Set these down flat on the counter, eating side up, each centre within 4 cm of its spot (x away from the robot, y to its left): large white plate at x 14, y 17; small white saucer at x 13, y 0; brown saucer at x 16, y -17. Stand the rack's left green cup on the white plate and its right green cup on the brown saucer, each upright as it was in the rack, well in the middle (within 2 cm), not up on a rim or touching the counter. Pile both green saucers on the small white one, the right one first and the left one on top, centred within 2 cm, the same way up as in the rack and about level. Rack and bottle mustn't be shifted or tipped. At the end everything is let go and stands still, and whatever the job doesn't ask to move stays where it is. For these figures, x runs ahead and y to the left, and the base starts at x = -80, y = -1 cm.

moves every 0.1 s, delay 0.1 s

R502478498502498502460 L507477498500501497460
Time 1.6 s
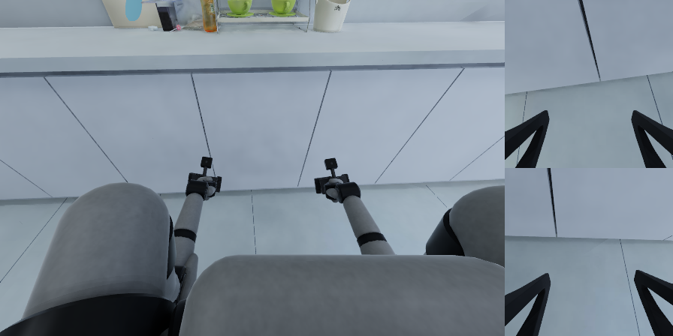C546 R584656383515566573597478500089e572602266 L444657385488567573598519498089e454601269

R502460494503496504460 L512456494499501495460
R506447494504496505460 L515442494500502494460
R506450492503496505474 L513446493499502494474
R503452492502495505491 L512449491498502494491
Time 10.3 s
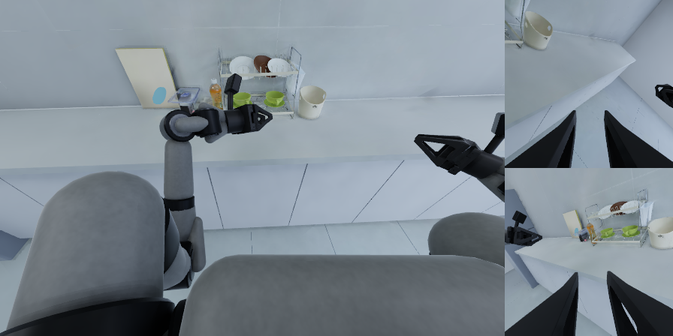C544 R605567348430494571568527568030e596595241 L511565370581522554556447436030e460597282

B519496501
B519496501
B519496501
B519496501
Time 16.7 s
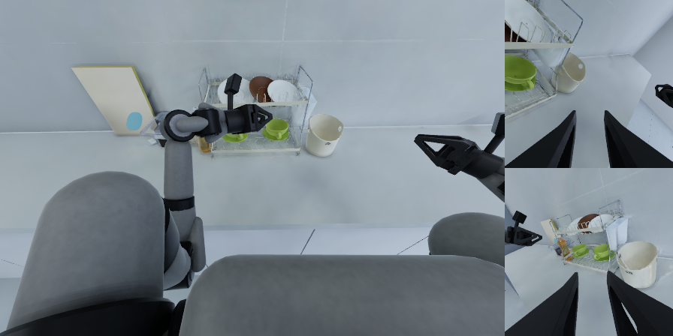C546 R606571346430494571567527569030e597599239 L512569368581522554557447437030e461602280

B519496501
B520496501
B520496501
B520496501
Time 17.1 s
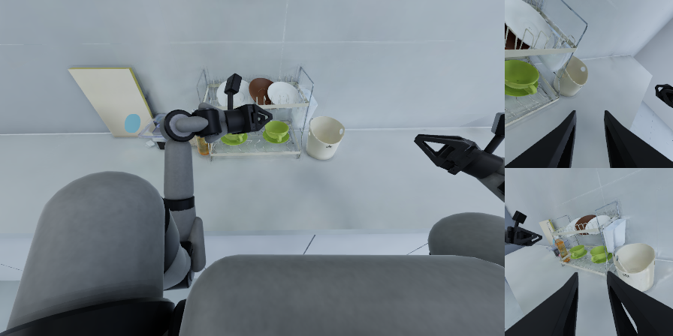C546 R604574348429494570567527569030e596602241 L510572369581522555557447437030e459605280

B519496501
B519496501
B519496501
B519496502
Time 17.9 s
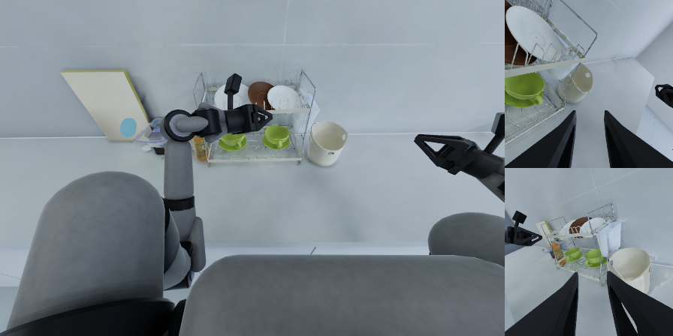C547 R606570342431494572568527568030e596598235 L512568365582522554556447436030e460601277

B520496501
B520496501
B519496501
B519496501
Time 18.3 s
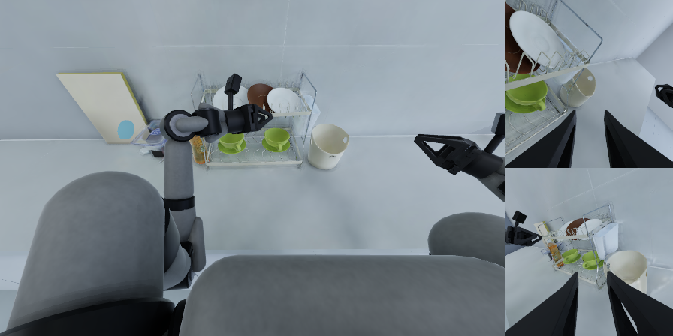C546 R607574345430494571567527569030e597602239 L513572367581522554556447437030e462605279

B519496501
B519496502
B519496502
B519496501
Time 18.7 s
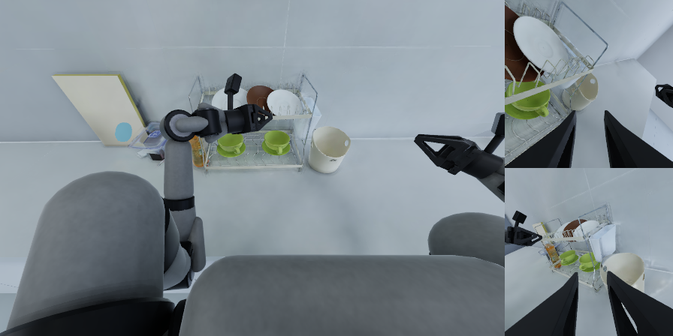C546 R607570345431494572568527568030e596597238 L513568368582522553556447436030e461600280

B519496501
B515497501
B510498500
B505498500
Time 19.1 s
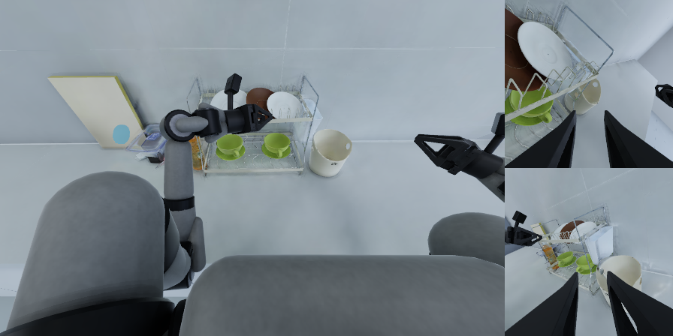C546 R608570344429494571567527569030e599598237 L514568365581522555557447437030e463601276

hold
hold
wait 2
L502486517
L504474534500500499500
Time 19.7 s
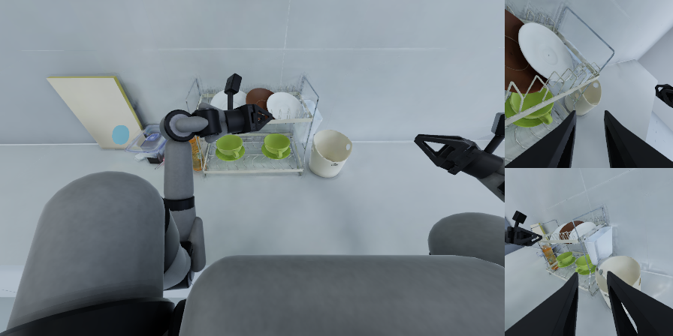C546 R605570345430494571567527569030e596598238 L512568368581522554557447437030e461599280

L506469540500500500500
L507472535500500500500e494467533
L506481531498500500500e492469526
L503490532495499502500
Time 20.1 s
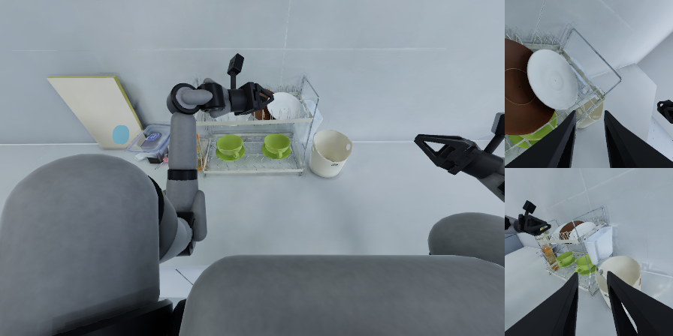C546 R605570345430494571567527568030e596598238 L514560382581522554556444438030e461589292

L502496536492498504500
L504498532492498504500
L504502526490498505500
L502509521488498506500
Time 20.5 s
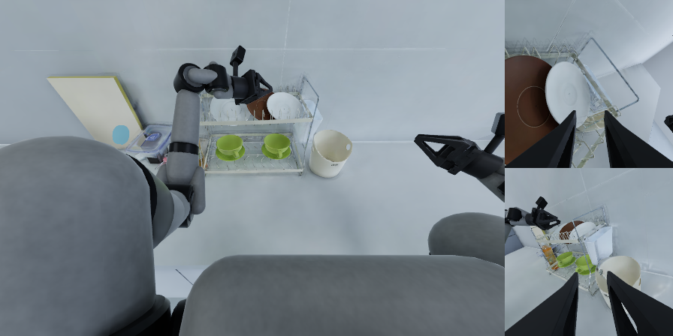C546 R605570345430494571567527568030e596598238 L513561395579532553560440447030e461578301

L501507514491499504500e502475513
L500504510492499504500e500477510
L499506508491499505500
L498509508492499505500
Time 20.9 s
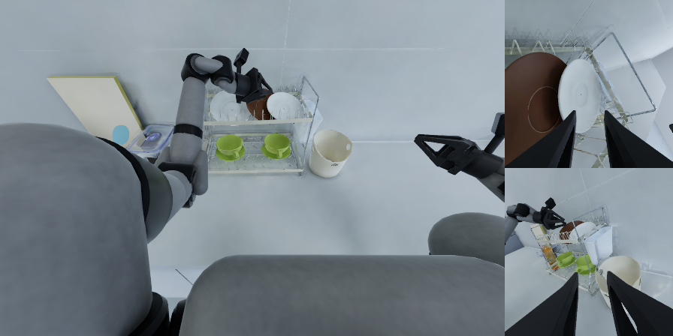C546 R605570345430494571567528568030e596598238 L513566401575544549565437458030e463569306

L502503504495500503500
L501502501495500502500
L501503498495500503500
L499504497494500503500
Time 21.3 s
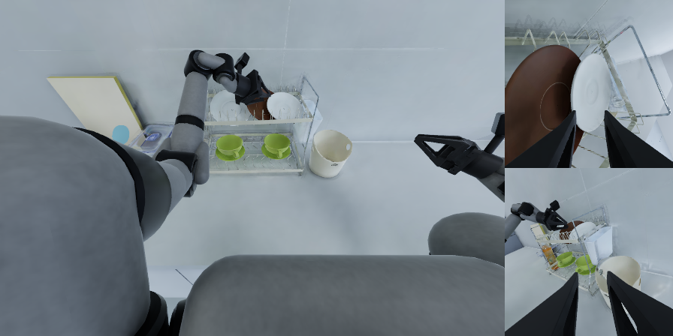C546 R605570345430494571567528568030e596598238 L512570402572552545568436464030e464564309

L499502497495500503500e500490503
L500501497495500502500e499489503
L500501498496500503500
L498501499498500502500
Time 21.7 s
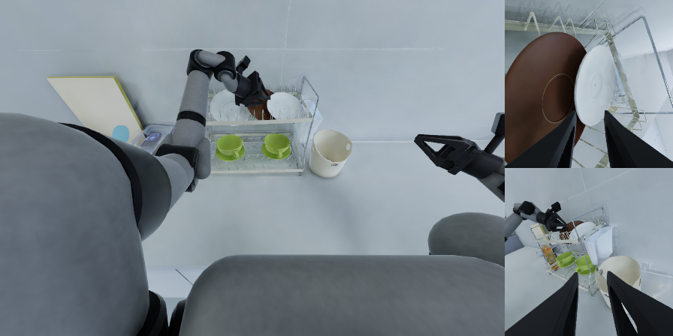C546 R605570345430494571567528568030e596598238 L512572401571557542570436469030e465561310

L501498499
L501497499
L501497499
L501497499
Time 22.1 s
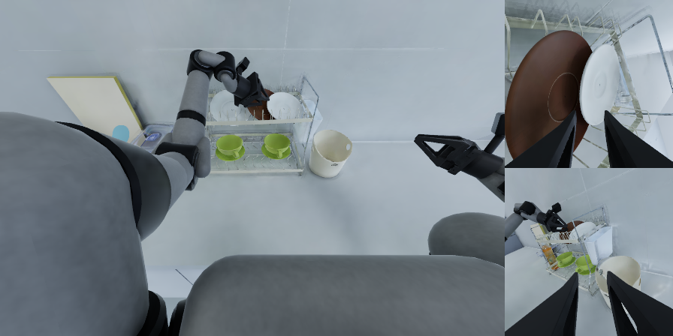C546 R605570345430494571567528568030e596598238 L511572401570558541571436470030e465561310

L501497499
L501497499
L501497500
L500498500
hold
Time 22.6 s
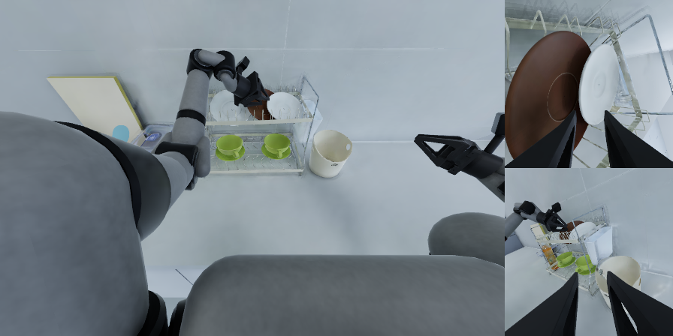C546 R605570345430494571567528568030e596598238 L512572401570558541571436470030e465560310

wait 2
L501502499499500501500
L503505499499501502500
L503507499498501503500
L503507499498501503500
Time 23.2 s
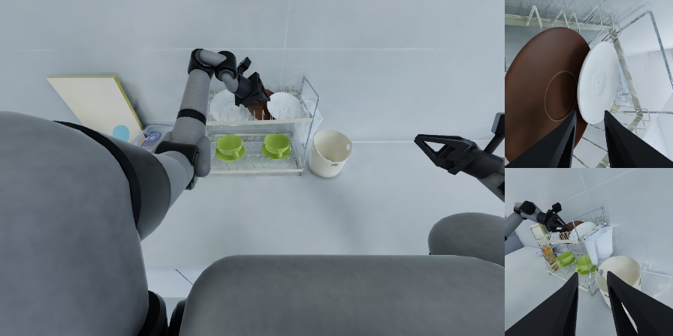C546 R605570345430494571567528568030e596598238 L513573401570560540571437469030e465560310

L500503501
L502503500e492492500
L502504501500500502500e491491500
L500505503
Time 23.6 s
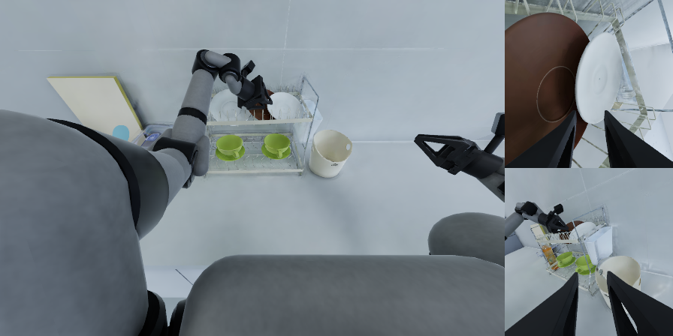C546 R605570345430494571567528568030e596598238 L515575400569562537572438469030e464559310

L500504504499499502500
L503505502499500502500
L504504502500500502500
L505503502500500502500e495487501
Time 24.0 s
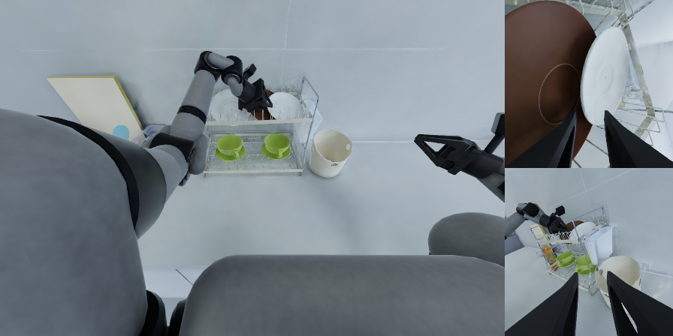C546 R605570345430494571567528568030e596598238 L515578400567565536574440469030e463556310

L505504503e494483501
L500500503
L498499504
L503501504
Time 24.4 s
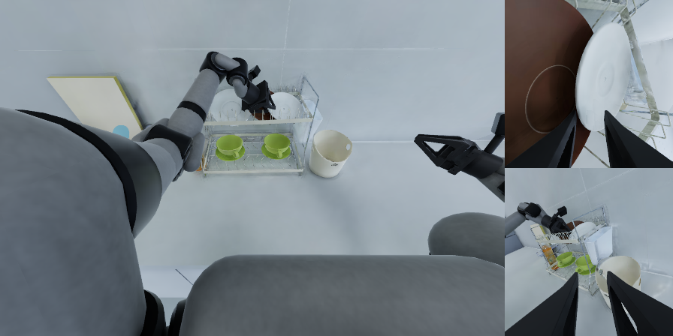C546 R605570345430494571567528568030e596598238 L517580400566566536575442469030e462553311

L506501504e502487502
L506501505e502485502
L504497503
L499498503
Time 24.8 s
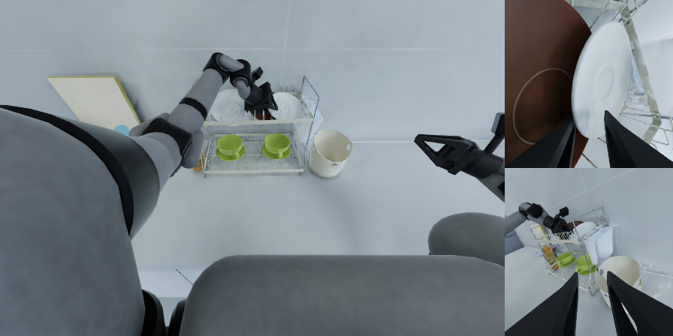C546 R605570345430494571567528568030e596598238 L519581401566566535575442469030e462550311

L499499502
L499499502
L499499502
L499499502
hold
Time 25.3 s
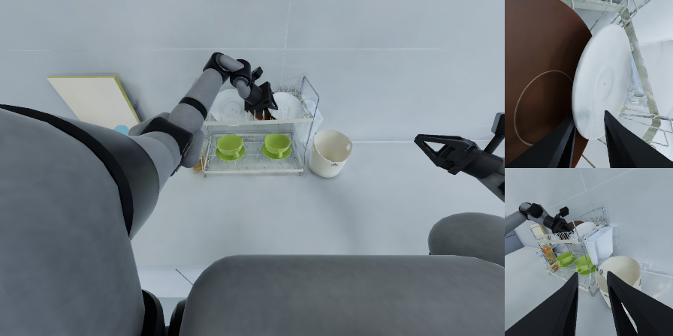C546 R605570345430494571567528568030e596598238 L519581401566566536575442469030e462550311

hold
hold
L500499500500500501470
L500499500500500501470
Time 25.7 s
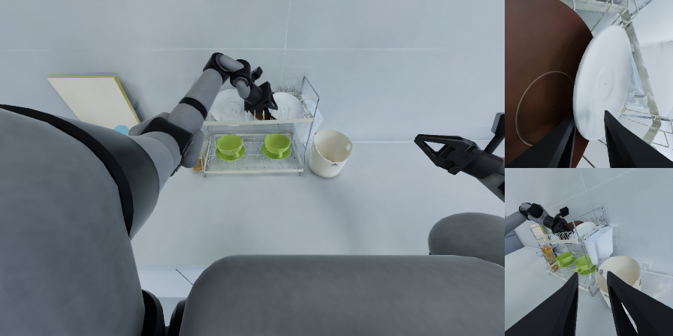C546 R605570345430494571567528568030e596598238 L519581402566566536575442469024e462550311

L501498500500501500483
L499501500499500501492
L498504500499500501492
L498503499499500502493
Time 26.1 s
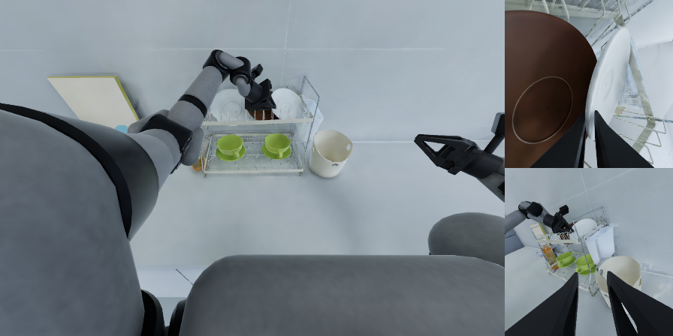C546 R605570345430494571567528568030e596598238 L520579402567565536574441468009e462549311

L497492499500500501492
L498482498
L495466497503502496493
L492454499506504491493
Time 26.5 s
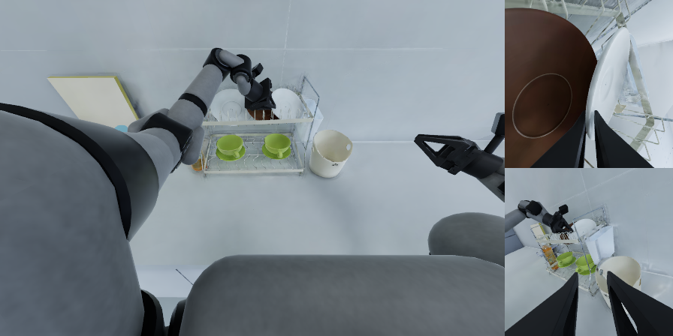C546 R605570345430494571567528568030e596598238 L519577401566566535575442469008e461548311

L486445492507507486493e471485493
L484442483507510484494e464485489
L485454474506511487494
L489472467503511490494
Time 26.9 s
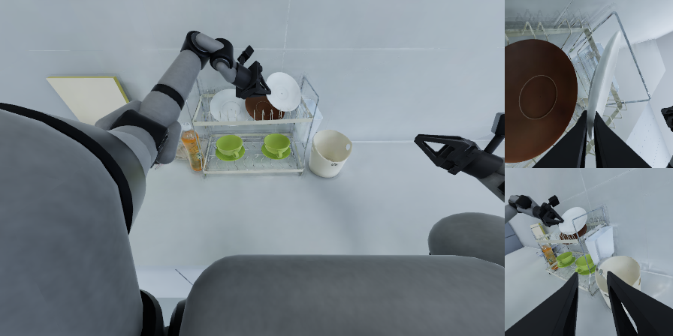C546 R605570345430494571567528569030e596598238 L513562397578553533563434458007e452546308

L492484463500511491494
L495492476499507494494
L495494477499505495494e478496487
L498496470499507495494e474496484
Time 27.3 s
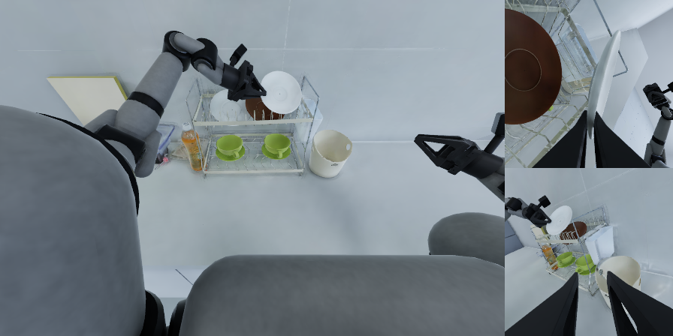C546 R605570345430494571567528569030e596598238 L510559385585548523553429453006e442550304

L496500463498508496494
L496498477499505496494
L498504477497504497494
L499508471496505498494e482498484
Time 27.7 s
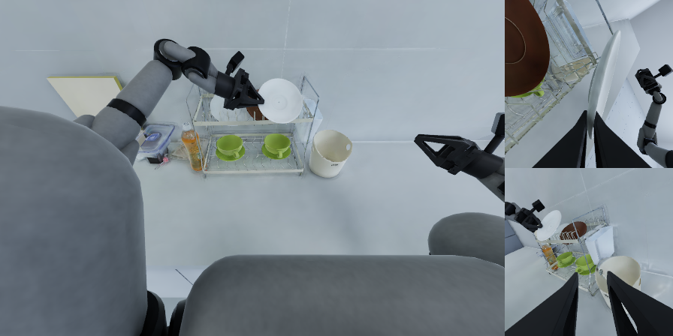C546 R605570345430494571567528569030e596598238 L508562374588546515547427451006e434550298

L499510465496506498494e479497481
L497504478497503498494
L499505478496502497494
L501508474496503497494
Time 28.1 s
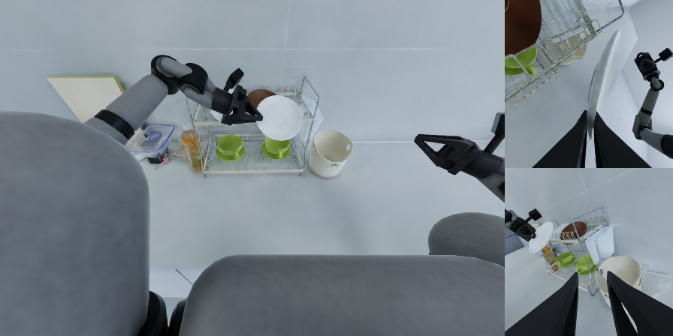C546 R605570345430494571567528569030e596598238 L507568364588547508545424453006e428551292

L500514468494504498494
L499511479495502499494
L500510481496501498494
L501512479495501498494
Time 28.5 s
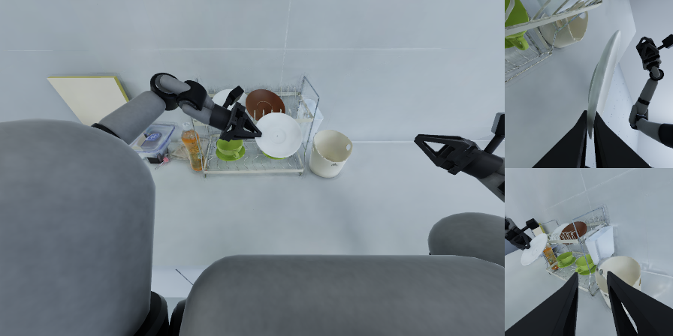C546 R605570345430494571567528568030e596598238 L506576354588548502544421458006e423553287

L501518473492501498494e489495486
L501512482494501498494e492493490
L500511485495500497494
L500515485494499497494
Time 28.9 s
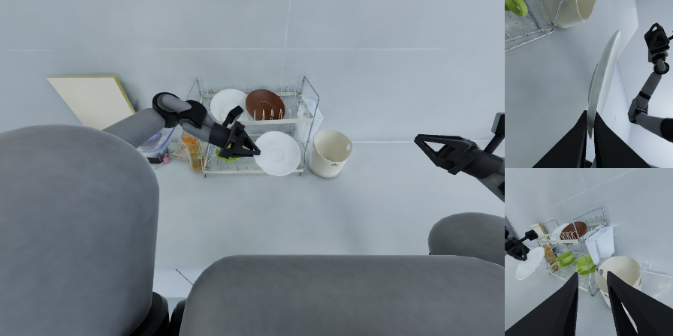C546 R605570345430494571567528569030e596598238 L505585346587549497545418465006e420553283

L499523481491499498494
L501516485493499497494
L501514491494498497494
L500520492493497497494
